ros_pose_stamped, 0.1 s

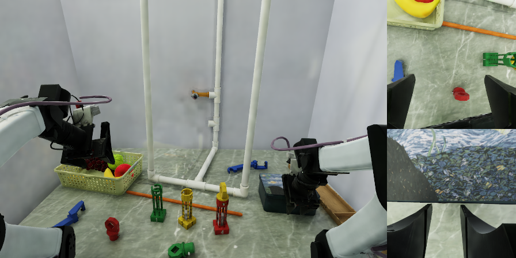R 237 -319 43, 52 -4 -86, -8 -100 0, 33. L 226 290 213, 72 -22 -66, -10 -97 21, 89. Camera -321 -11 520, 94 3 -35, 3 -100 0
right_pose: {position: {x: 0.2366, y: -0.3194, z: 0.0428}, orientation: {x: 0.963, y: -0.038, z: 0.268, w: 0.013}}
right_gripper: {position: 0.0334}
left_pose: {position: {x: 0.2256, y: 0.2902, z: 0.2132}, orientation: {x: 0.912, y: -0.005, z: 0.394, w: 0.118}}
left_gripper: {position: 0.0888}

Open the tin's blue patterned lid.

right_pose: {position: {x: 0.2483, y: -0.3197, z: 0.0490}, orientation: {x: 0.956, y: -0.037, z: 0.292, w: 0.013}}
right_gripper: {position: 0.0380}
left_pose: {position: {x: 0.2256, y: 0.2902, z: 0.2133}, orientation: {x: 0.911, y: -0.005, z: 0.394, w: 0.119}}
